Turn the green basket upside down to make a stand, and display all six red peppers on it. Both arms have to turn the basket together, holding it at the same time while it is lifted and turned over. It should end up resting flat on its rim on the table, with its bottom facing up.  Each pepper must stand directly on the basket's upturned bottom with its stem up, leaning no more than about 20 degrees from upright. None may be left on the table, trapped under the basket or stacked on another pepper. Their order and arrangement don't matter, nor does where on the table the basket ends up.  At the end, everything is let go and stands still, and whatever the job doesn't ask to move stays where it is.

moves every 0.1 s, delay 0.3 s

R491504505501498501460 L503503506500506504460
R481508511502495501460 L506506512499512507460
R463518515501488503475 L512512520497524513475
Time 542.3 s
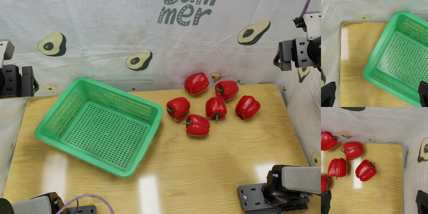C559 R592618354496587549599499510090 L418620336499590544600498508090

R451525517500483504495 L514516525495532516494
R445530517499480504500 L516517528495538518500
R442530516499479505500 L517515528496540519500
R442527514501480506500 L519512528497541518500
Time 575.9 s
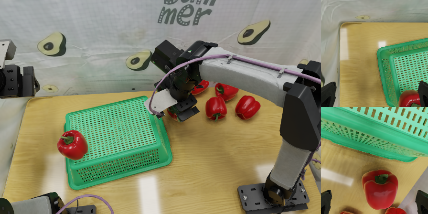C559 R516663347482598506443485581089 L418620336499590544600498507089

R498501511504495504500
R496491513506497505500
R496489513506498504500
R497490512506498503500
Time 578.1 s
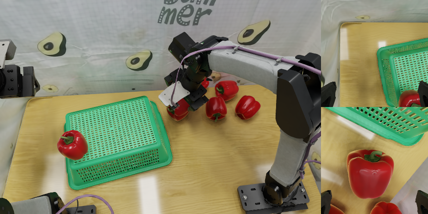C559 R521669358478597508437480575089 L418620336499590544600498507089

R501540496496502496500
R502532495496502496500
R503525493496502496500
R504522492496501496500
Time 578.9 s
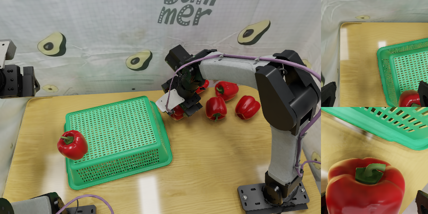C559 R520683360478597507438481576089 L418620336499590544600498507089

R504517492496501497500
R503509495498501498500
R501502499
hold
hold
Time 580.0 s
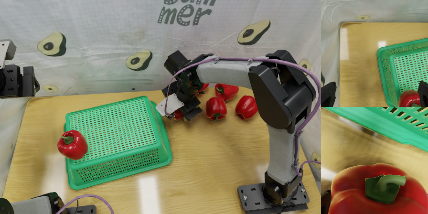C559 R521688359481598505438485577088 L418620336499590544600498507089

R501490499499500499493
R503480497498501498493
R505456492497505494493
R505434489497508490493
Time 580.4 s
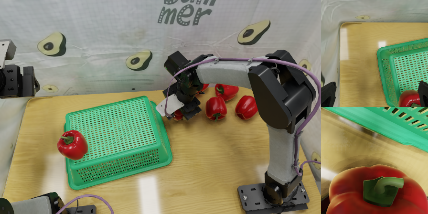C559 R521689358481598504438485577079 L418620336499590544600498507089

R500415484499513490493
R500407477500517490493
R483414469498518500495
R466423465495518510506
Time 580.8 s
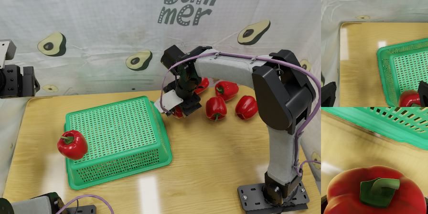C559 R520679357488599503441490580074 L418620336499590544600498507089

R442445464489512525500
R422461465483506537500
R418477467478500542500
R416481472477496546500
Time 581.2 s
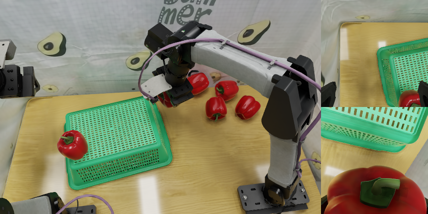C559 R510654351484599506452487587073 L418620336499590544600498507089

R424486472476491545500
R431487470476487544500
R440483469476484543500
R449479466476481543500
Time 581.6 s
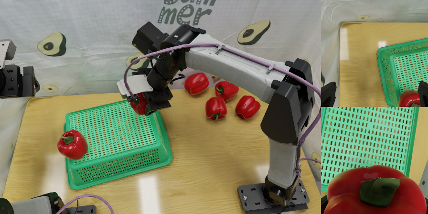C559 R489649340452587488458490590073 L418620336499590544600498507089

R461475464476479542500
R472471463476477541500
R481471462478477536500
R488471463480476532500
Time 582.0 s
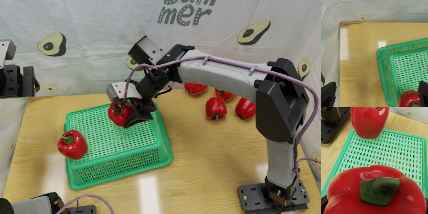C559 R474651330430560462451498587073 L418620336499590544600498507089

R492487470485481524500
R494504478490485517500
R498516487494491510500
R499520494497495506500
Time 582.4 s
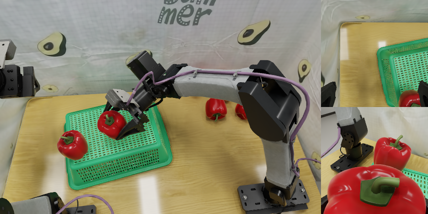C559 R469648319426527439436501577073 L418620336499590544600498507089

R501513497498497504500
R500506498499497504500
R500500498499497504500
R500498498499497504500
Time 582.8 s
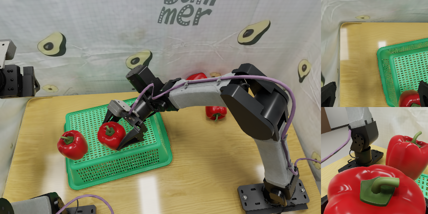C559 R468655314429518432431504573073 L418620336499590544600498507089

R501498498499497503500
R501498498499497503500
R501498498499497503500
R501498498499497503500
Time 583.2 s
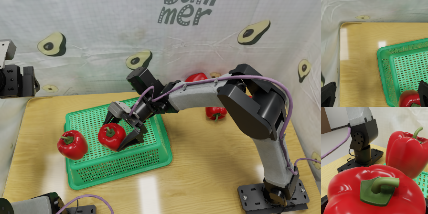C559 R468657314429518432431504573073 L418620336499590544600498507089

R501498499500498503500
hold
hold
hold
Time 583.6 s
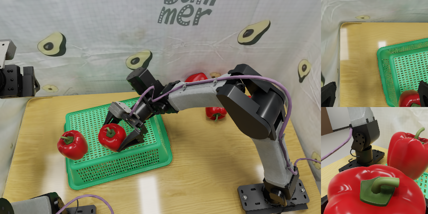C559 R468657314430516431430504571073 L418620336499590544600498507089

hold
hold
hold
R500501500500500500517
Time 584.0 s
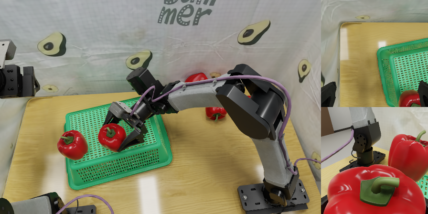C559 R469656314430515430429503571073 L418620336499590544600498507089

R500500500500500500517
R500501500500500500511
hold
R501500501
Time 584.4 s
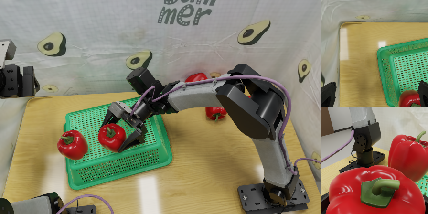C559 R468656314430515430429503571084 L418620336499590544600498507089

R503499501
R506497503499500498500
R510496505499499497500
R514492506499500495500
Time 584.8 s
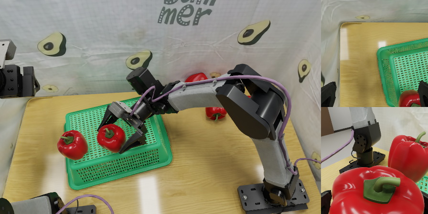C559 R468656314430515430429502571089 L418620336499590544600498507089

R516487510500501494500
R521484512503504489500
R525480512506506485500
R535476511515509477500
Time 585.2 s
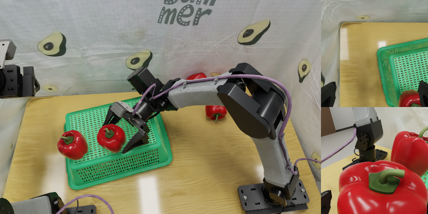C559 R471657314432517429429506570089 L418620336499590544600498507089

R545474509522512470500
R551478510529513467500
R554487513532513466500
R555502522533513465500
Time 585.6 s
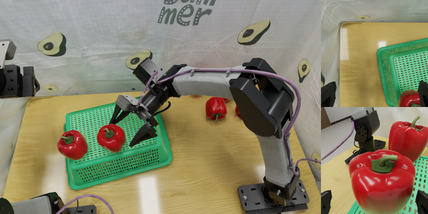C559 R477654319431531435435512575089 L418620336499590544600498507089

R556513531533513465500
R555519543534511465500
R555519552535510466500
R554518560536508465500
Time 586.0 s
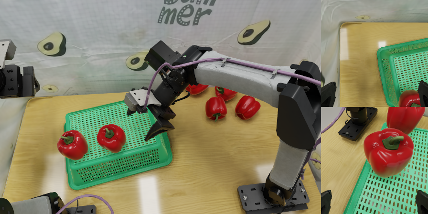C559 R490649323438566457446503584089 L418620336499590544600498507089

R554517565535506465500
R554516568534504463500
R556518569532504461500
R560516566529503458500
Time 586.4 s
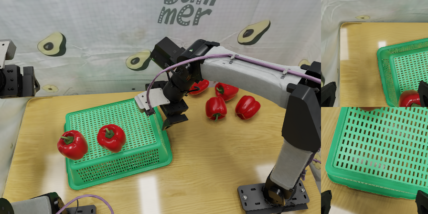C559 R503657337460591488453491588089 L418620336499590544600498507089

R562509563528503458500
R563498559528503457500
R563491555527503457500
R558486548526502459500
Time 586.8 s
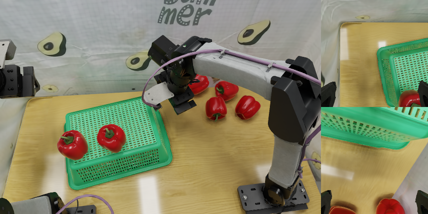C559 R516665356492598516451482585089 L418620336499590544600498507089

R554484544524502461500
R543493532516501470500
R534503523510501479500
R524502514506501487500
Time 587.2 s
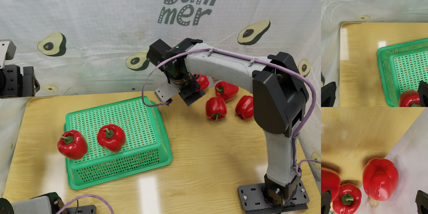C559 R530668371527588539445481582089 L418620336499590544600498507089

R517498507504501490500
R511493505503500493500
R510492504503500493500
R510493503502500494500
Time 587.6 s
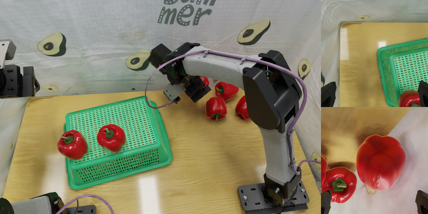C559 R537670377540579546443483581089 L418620336499590544600498507089

R510493503502500493500
R509494502502500494500
R507495501501501496500
R505497500
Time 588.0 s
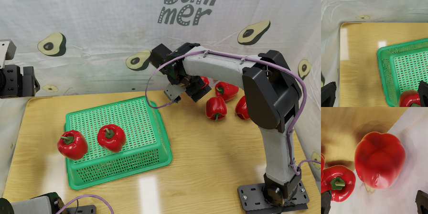C559 R538670378542578547443482580089 L418620336499590544600498507089

R503498500
hold
hold
R498499501
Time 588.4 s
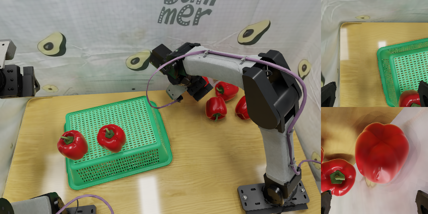C559 R540669378545575548442484580089 L418620336499590544600498507089

R498499501
hold
hold
hold
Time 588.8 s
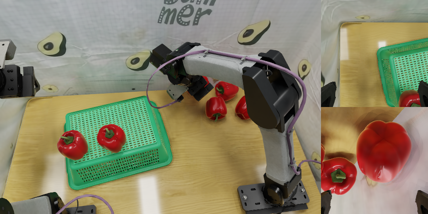C559 R540668378546575548442484580089 L418620336499590544600498507089

R498508507501501502500
R498517514503503503500
R501529519503503503500
R503536521503501503500
R505534516502500502500
R507532510500499500500
R506525505499499499500
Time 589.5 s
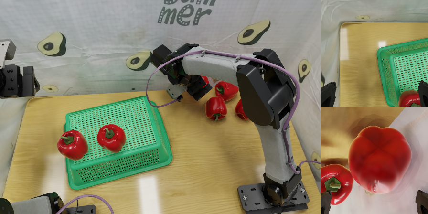C559 R541674382546575547445483582089 L418620336499590544600498507089

R505520501498499499500
R504513499
R502509498
R502507497
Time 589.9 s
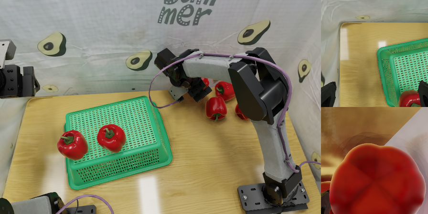C559 R543682385547575547446482582089 L418620336499590544600498507089

R502507497
R502507496
R502507496
R501506497
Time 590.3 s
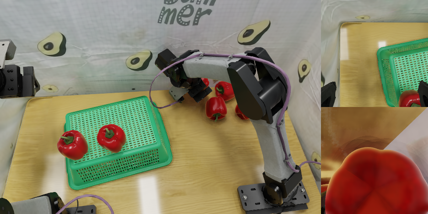C559 R543683386547575547446482582089 L418620336499590544600498507089

R500503499
R500502499
R500502499
hold
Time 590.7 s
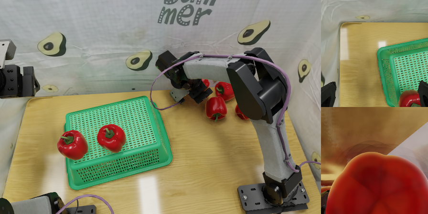C559 R544684385547575546445484582089 L418620336499590544600498507089

hold
hold
R500500500500500500495
R500501500500500500495
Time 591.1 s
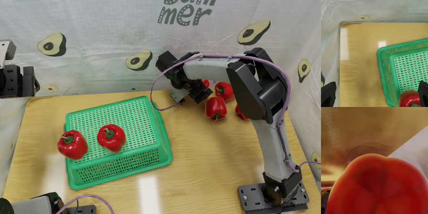C559 R544685385547575546445484582089 L418620336499590544600498507089

R500501500500500500493
R501501500500500500493
R501491498499500499493
R502482496498500499493
R498462485495496497493
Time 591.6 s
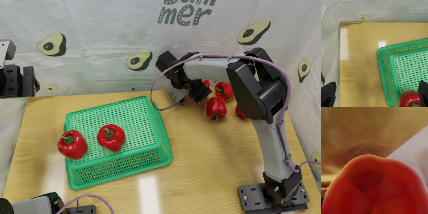C559 R544685385547575546445484582082 L418620336499590544600498507089

R492441476493491497493
R479432465498484500493
R464429456503479504493
R458450448509475509506
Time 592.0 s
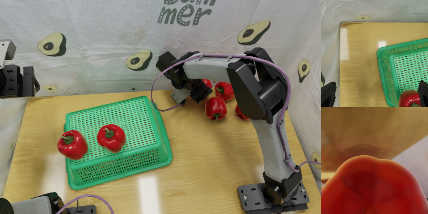C559 R545683382549576543444490582075 L418620336499590544600498507089

R460473446512475511500
R470504449509474508500
R473519457508473507500
R481527472506480505500
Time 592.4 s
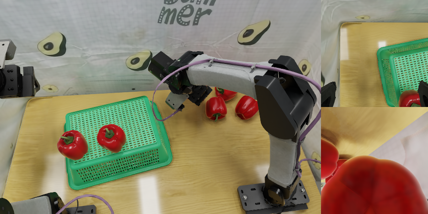C559 R536667368535576554428486568073 L418620336499590544600498507089

R486529484505487505500
R488520497504494506500
R489516501504497505500
R492511501502498503500
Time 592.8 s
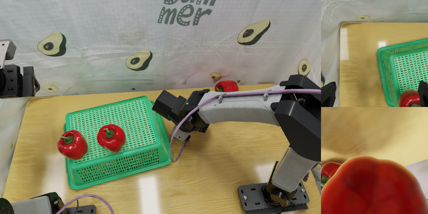C559 R534678350522576561413487548073 L418620336499590544600498507089

R495508499501499501500
R495502499
R494499500
R494498500
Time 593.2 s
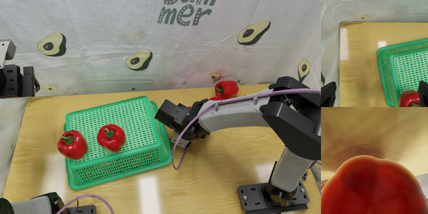C559 R534684349519576562412486545073 L418620336499590544600498507089

R495498500
R495498500
R495498500
R495498500
R496498500
R498498500
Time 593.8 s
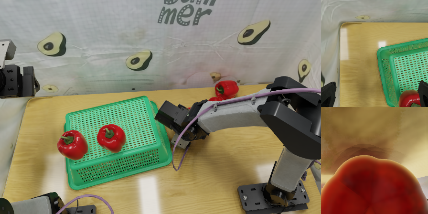C559 R534685349520576562412486545073 L418620336499590544600498507089

R499498500
hold
hold
R500498500501500500517
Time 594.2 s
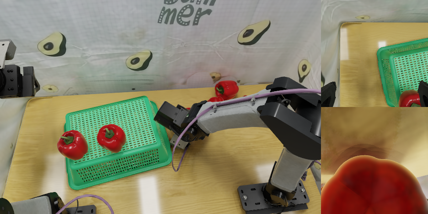C559 R533685349518576562411485544073 L418620336499590544600498507089

R500499500501500500517
R500499500501500500511
hold
R502496498
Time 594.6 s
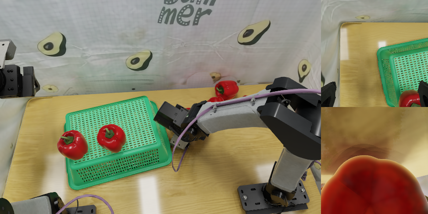C559 R533685349518576563411485544084 L418620336499590544600498507089

R503494496
R506483489499504500500
R510472482497507501500
R516463481496521508500
R519458482495532515500
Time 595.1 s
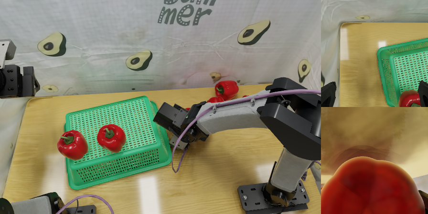C559 R532685348518576563411485543089 L418620336499590544600498507089

R520466487494540520500
R521476490493543522500
R522485492493545521500
R518489491493545521500
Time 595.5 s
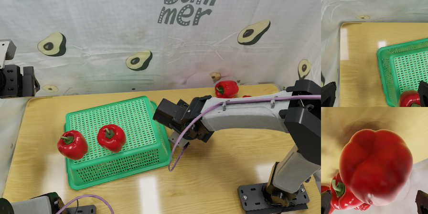C559 R535674344521579558422478558089 L418620336499590544600498507089

R513490490493545521500
R509490490493546521500
R506491490492546520500
R503494489492547519500
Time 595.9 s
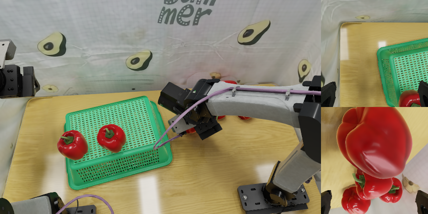C559 R540670344526586544458469585089 L418620336499590544600498507089

R500496488491547517500
R498498487490547516500
R496497487490547515500
R494496488489548514500
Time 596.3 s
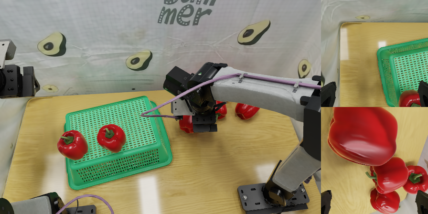C559 R542667343524593529504469595089 L418620336499590544600498507089

R492496489489549513500
R490496490489549512500
R490496491489549510500
R489495492489549509500
